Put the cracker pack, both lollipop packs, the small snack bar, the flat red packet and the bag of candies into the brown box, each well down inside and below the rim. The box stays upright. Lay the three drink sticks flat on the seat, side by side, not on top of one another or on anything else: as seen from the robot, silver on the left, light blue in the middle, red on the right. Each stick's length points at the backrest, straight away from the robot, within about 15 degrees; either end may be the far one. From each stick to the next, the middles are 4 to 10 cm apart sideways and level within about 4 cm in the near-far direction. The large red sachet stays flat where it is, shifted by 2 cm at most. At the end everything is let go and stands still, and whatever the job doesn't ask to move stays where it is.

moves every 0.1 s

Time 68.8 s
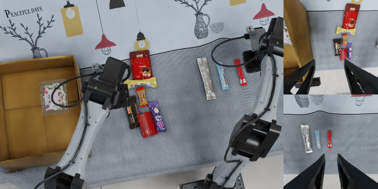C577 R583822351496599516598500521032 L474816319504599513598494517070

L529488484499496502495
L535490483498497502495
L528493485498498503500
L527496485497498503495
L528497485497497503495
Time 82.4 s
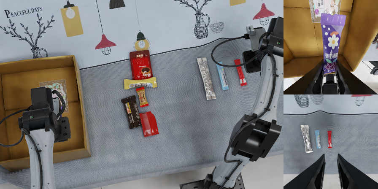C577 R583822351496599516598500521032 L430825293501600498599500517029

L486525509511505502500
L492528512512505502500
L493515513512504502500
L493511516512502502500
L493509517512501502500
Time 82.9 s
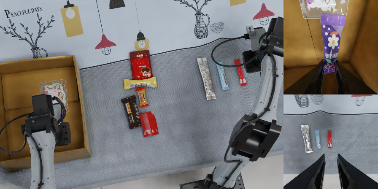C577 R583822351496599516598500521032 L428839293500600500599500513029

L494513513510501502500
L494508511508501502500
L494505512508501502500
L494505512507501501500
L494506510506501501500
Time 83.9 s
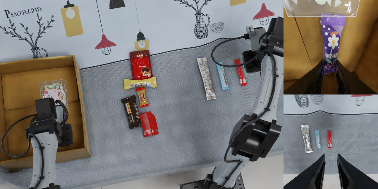C577 R583822351496599516598500521032 L428848294500600503599500513029

L495501507505500501500
L495500507504500501500
L495499506504500501500
L495499506504500501500
L495498506504500501500
L495498506504500501500
L495498506504500501500
L495498506504500501500
L495498506504500501500
L495498506504500501500
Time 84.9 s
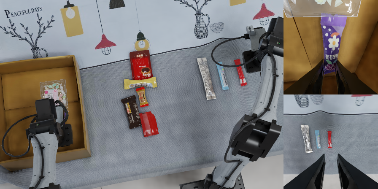C577 R583822351496599516598500521032 L428849294500600503599500513029

L496498506504500501500
L496498506504500501500
L496496506504500501500
L496493506504500501500
L496492506504500501514
L495491506504500501514
L495474506504500501508
L492457505503500503500
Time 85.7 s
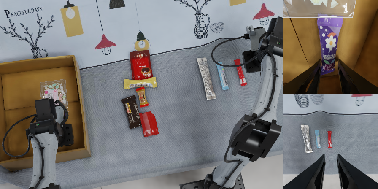C577 R583822351496599516598500521032 L429848295503600504599497513041

L495435506503500503500
L499420503503500503500
L516420496500500503500
L532426490497499502500
L544447486495498501507
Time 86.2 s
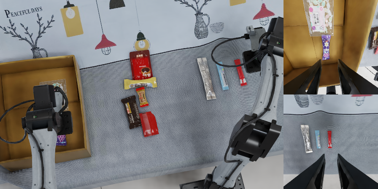C577 R583822351496599516598500521032 L434824302501599510599498510043

L545464484494496501507
L540477485494493501500
L525482488495493502500
L525485494497493502505
L529487496498493503505
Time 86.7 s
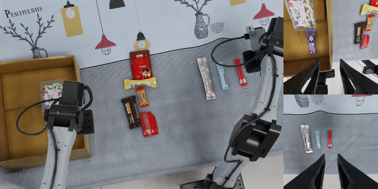C577 R583822351496599516598500521032 L450819300503600505599497512051

L538487498499494503500
L527487498500495502500
L525487499500493502500
L528487500499493502500
L537487501499494502500
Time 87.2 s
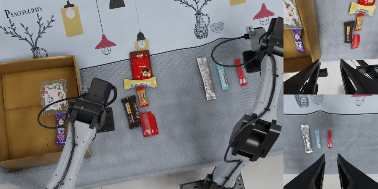C577 R583822351496599516598500521032 L465819301503600503599497513052

L529488499500496502500
L526490498500495502508
L528490498500494502508
L536491501500494502500
L528491499500496502500
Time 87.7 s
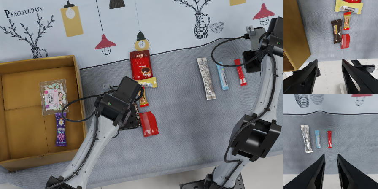C577 R583822351496599516598500521032 L481820302503600501599497514059

L526494499499495502500
L527497500500494502500
L535500501500495502500
L527498498500496502500
L524503501501496501508
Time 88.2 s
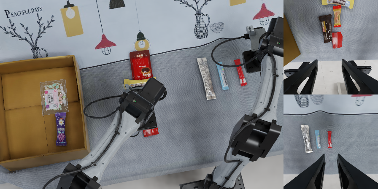C577 R583822351496599516598500521032 L493825302501600498599499516061

L523508503501495500508
L529513506502496500500
L528518506503497499500
L522516507504497498500
L514512506504497498500
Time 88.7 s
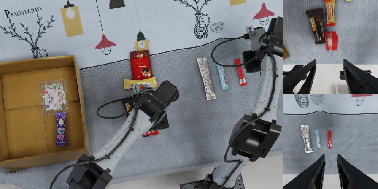C577 R583822351496599516598500521032 L501834303500600497598500519067

L508509503502497499500
L505510501
L504509500
L503509499
L503508499
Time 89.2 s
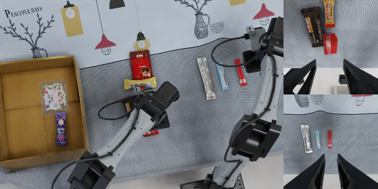C577 R583822351496599516598500521032 L502839304501600498598500520067

L503504499
L503504499
L503504498
L503506498
L503504498
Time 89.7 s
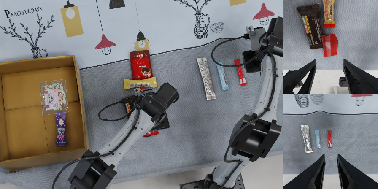C577 R583822351496599516598500521032 L502842304501600498598499520067

L503501498
L503499498
L502498497
L502497497
L502497497
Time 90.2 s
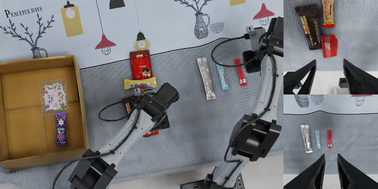C577 R583822351496599516598500521032 L502843304501600499598499520067

L502497497
L502497497
L502497497
L502497497
L502497497
L502497497
L500497498
L499497499
L499497500
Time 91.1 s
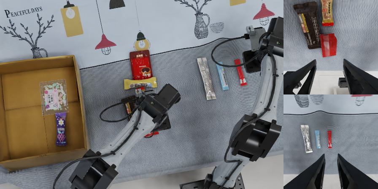C577 R583822351496599516598500521032 L503843303501600499598499521067

L499497500
L499497500
L498497500
L499497500
L498497500
L499497500
L499497500
L499497500
L498497500
L498497500
L499497500
L499508500500499500500
L498518500500498500500
L498526499500497500500
L499528501501497500500
L502523504502497499500
L503519506502498499500
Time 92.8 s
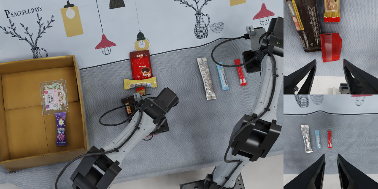C577 R583822351496599516598500521032 L502851302500600497597501523067

L503515505
L502514504
L501513502
L501512502
L500512502
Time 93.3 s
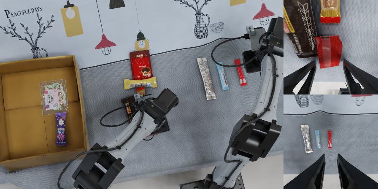C577 R583822351496599516598500521032 L502855303501600498597500524067

L500512502
L500510501
L500507501
L499507501
L499507501
L499507500
L499507500
L499507500
L499507501
L499507501
L499507500501500500495
L499507500501500500495
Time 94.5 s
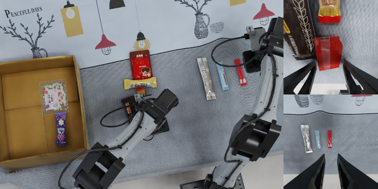C577 R583822351496599516598500521032 L503856303501600498597499524064

L498507500500500500495
L497507500500500501495
L497507500500500501495
L498507500500500500495
L498507500500500500495
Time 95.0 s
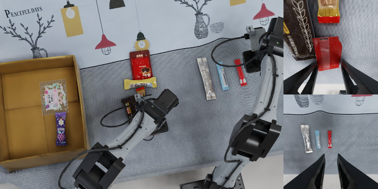C577 R583822351496599516598500521032 L503856303501600498597499524056

L498507500500500500495
L498507500500500500495
L497507500500500501495
L498507499500500500495
L498507499500500500495
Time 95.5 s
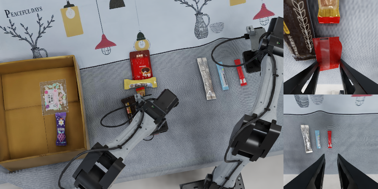C577 R583822351496599516598500521032 L503856303501600499597499524050

L498507500500500500495
L497507499500500501495
L498507499500500500508
L498507499
L498507499
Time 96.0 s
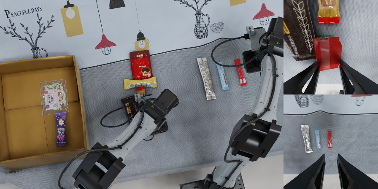C577 R583822351496599516598500521032 L503856303501600499597499524049

L498507499
L498507499
L498507499
L498507499
L497507499
L498507499
L498493499
L498480499
L497460500
L495439500
L487423500502501500500
L477415497503502500500
L460419492502503501500
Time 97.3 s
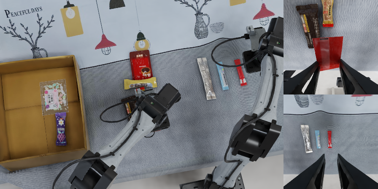C577 R583822351496599516598500521032 L503838304502600500597498523049

L446427491501503502500
L439444491500503503500
L441456491501504503500
L446465491501505502500
L461475491501505502500
